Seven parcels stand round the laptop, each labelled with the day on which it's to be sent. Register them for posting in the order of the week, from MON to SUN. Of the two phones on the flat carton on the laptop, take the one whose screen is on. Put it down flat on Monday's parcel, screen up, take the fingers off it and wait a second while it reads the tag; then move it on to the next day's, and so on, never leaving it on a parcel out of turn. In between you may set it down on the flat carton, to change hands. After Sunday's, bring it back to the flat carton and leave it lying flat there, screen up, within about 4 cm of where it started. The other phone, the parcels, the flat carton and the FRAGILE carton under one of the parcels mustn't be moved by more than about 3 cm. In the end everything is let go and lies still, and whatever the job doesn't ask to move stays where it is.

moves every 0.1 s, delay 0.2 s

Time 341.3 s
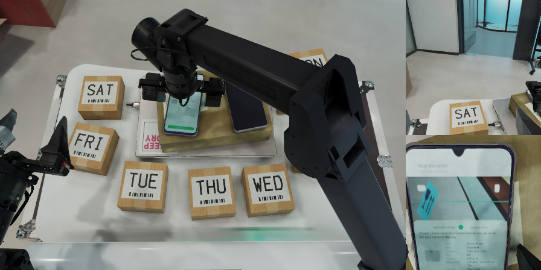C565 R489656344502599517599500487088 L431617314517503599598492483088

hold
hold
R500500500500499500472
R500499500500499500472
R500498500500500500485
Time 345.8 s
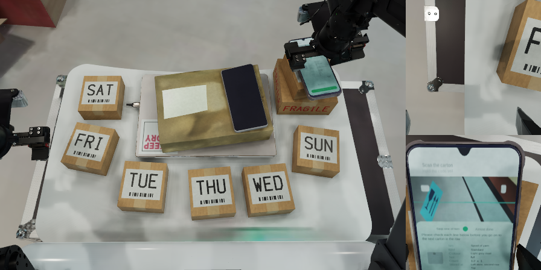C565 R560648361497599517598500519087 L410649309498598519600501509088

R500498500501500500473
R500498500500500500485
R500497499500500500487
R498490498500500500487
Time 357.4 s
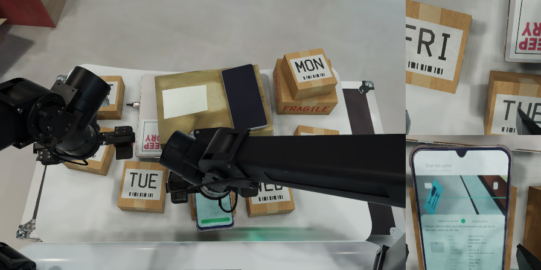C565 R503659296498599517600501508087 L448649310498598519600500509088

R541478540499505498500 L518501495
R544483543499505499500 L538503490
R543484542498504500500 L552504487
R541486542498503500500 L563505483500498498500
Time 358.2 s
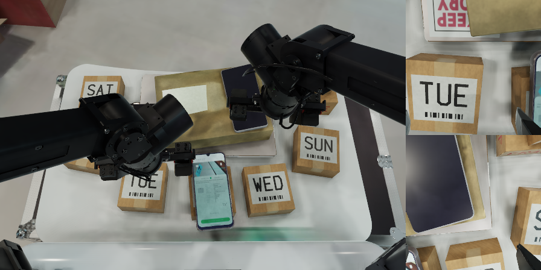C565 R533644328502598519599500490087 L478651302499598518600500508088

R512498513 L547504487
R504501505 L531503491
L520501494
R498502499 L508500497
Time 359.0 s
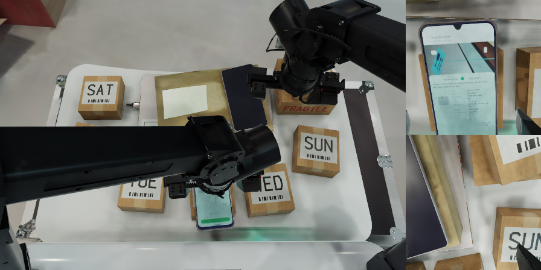C565 R541642336503598517599500487087 L504653296499598519600499510088

hold
hold
L499508499500499500500
L499516499500498500500
L500523499
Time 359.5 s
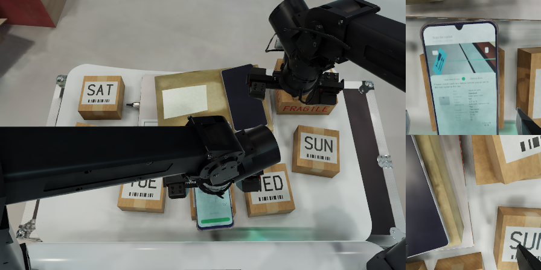C565 R540642336502599517599500488087 L504654296499598519599500510088

L501526500500498499500
L501520501
L501513501
L501505501
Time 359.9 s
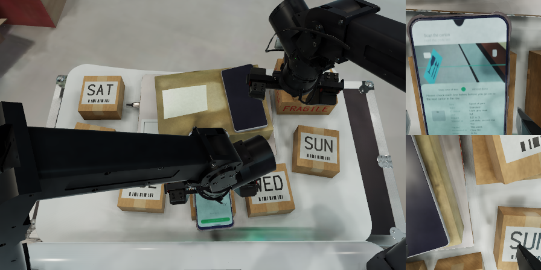C565 R540642336502599516599500488087 L503662295497598519599500512088

L501503501
L500501500
hold
hold
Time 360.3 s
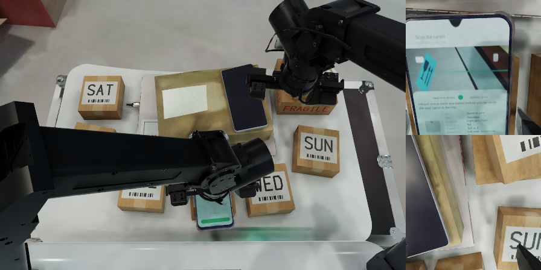C565 R540642336502599516599500488087 L504664295498598519599499513088

hold
L500500500500500500472
L500499500500500500472
L499499500500500500485
L499498500500500500486
L499489500500500500486
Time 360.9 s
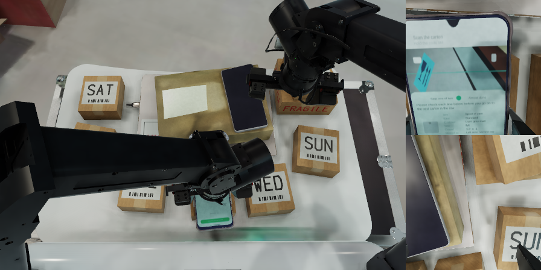C565 R540642336502599516599500488087 L504664295498598519599499513074

L499480500500500500486
L492468504500501500490
L485461508
L464471515500505500490
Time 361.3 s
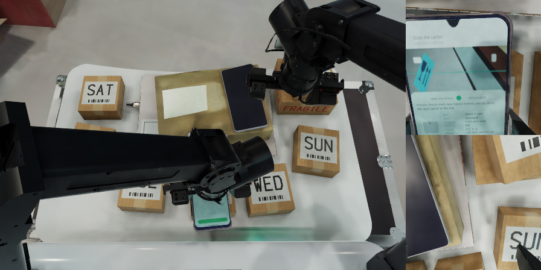C565 R540642336502599516599500488087 L502661295497598518599501513074

L447483521500507500490
L438494524500509501490
L441498525501510500490
L444501525501511499490
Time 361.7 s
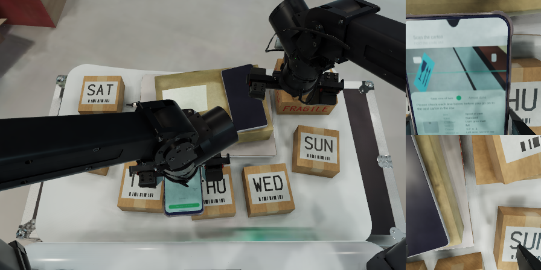C565 R540642336502599516599500488087 L486652301497598518600501510074

L443503525501512498490
L443505526502512498490
L443506527502512499490
L448508526502512499490
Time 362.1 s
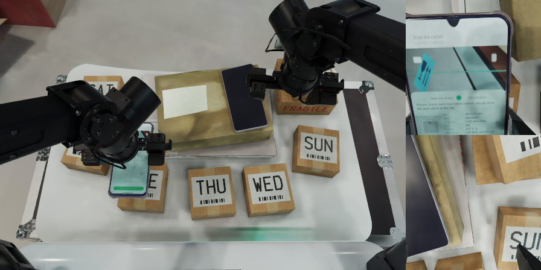C565 R540642336502599516599500488087 L460653310499598517600501501074

L451510524502512499490
L468515518502510498490
L483520513502508498490
L496517508502506498490
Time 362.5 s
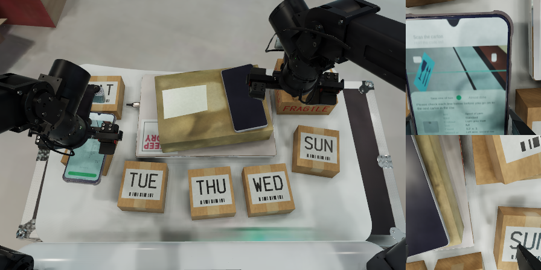C565 R540642336502599516599500488087 L438658318500598517600502492074

L502511507502503498490
L504505506503502499490
L503504504
L500502501501501499514
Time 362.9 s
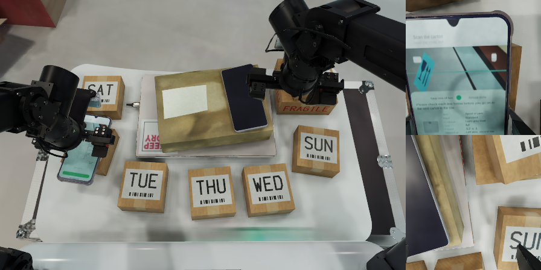C565 R540642336502599516599500488087 L435664319501598518599501487074

L499502499501501499514
L500501499500501499510
hold
L502501500
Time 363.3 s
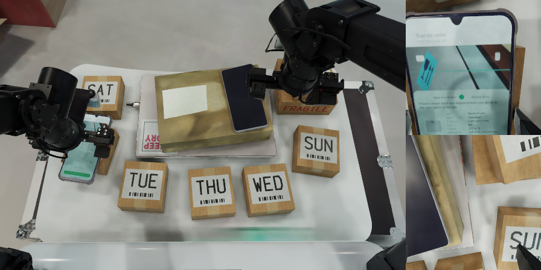C565 R540642336502599516599500488087 L435664320502598519599501487086

L502501500
L502501499
L502501499
hold
hold
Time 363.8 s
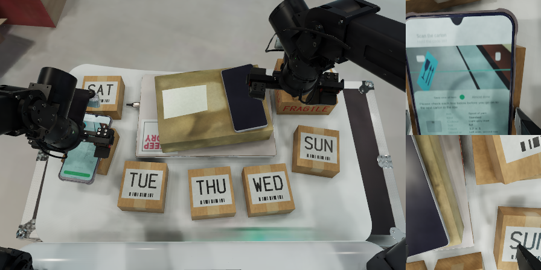C565 R540642336502599516599500488087 L435664320502598519599501487087

hold
hold
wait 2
L501499500500500500473
L501499500500500500473
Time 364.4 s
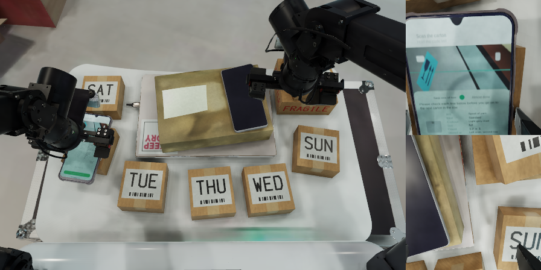C565 R540642336502599516599500488087 L435664320502598519599501487087

L499498500500500501485
L499498500500500500486
L500491503500499500486
L500484506500499500486
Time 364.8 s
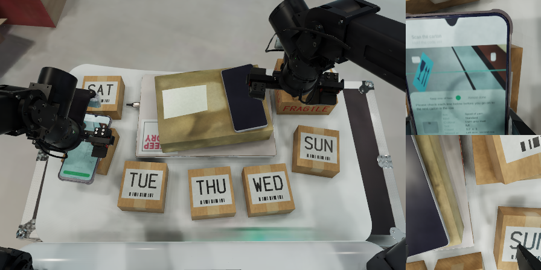C565 R540642336502599516599500488087 L435664320502598519599500486074

L501480527501497500490
L503479547503495500490
L504485561503492500490
L504490563502491501490
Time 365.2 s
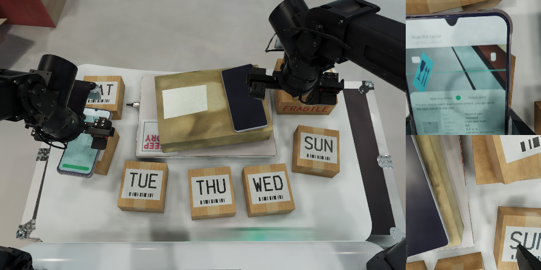C565 R540642336502599516599500488087 L436660325503599517599500487074

L502497560502491501490
L501500555502492501490
L500506540502494501490
L499509528502495501490
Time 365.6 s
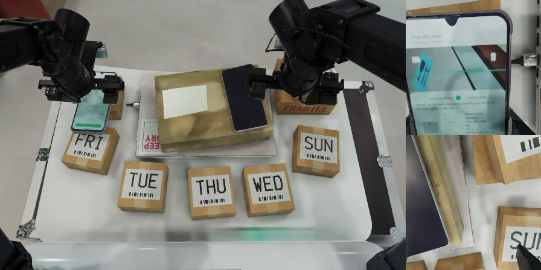C565 R540642336502599516599500488087 L438659348501598518600499496074

L499507516502497501490
L498503511503498501490
L498500508503498500490
L498500506503498500490
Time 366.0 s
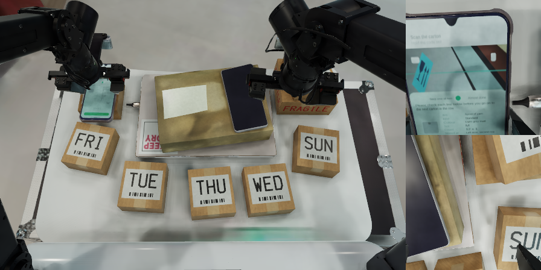C565 R540642336502599516599500488087 L439664356500599517600500499074

L498499505503498500514
L498498504503499500514
L497498503503499501511
L495499502
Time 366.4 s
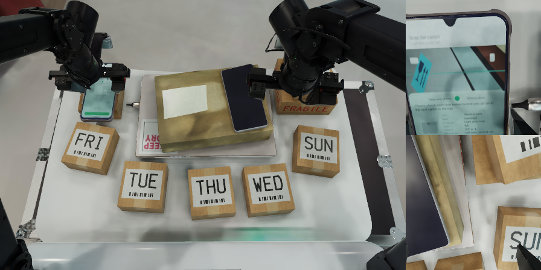C565 R540642336502599516599500488087 L439664356501598518600499500081

L495499502
L495499502
L495499502
L495499502
L495499502
L496499501
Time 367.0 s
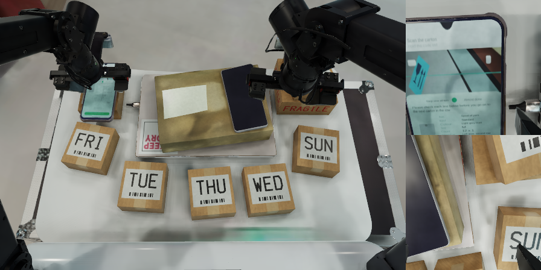C565 R540642336502599516599500488087 L439664357501598519600499500087

L499499501
L500499500
hold
hold
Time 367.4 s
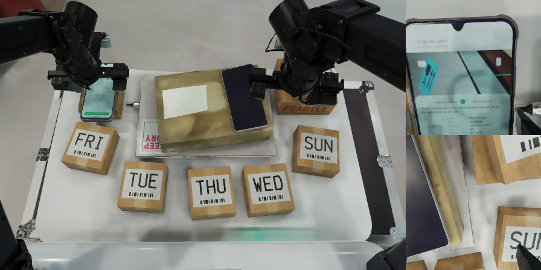C565 R540642336502599516599500488087 L438664357499598520600501501087

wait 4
L501498500500500499473
L501498500500500499473
L500498500500500500484
L500497500500500500486
L502489500500500500486
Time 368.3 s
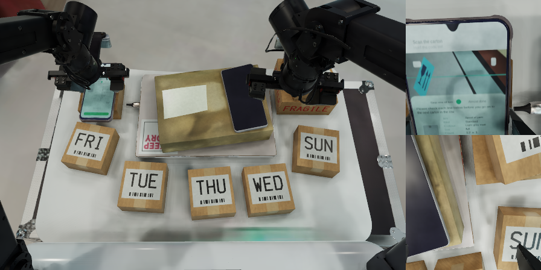C565 R540642336502599516599500488087 L438664357500598520600500501074

L505481499500500500486
L523472497501501500490
L542467495502503500490
L560472489501505498490
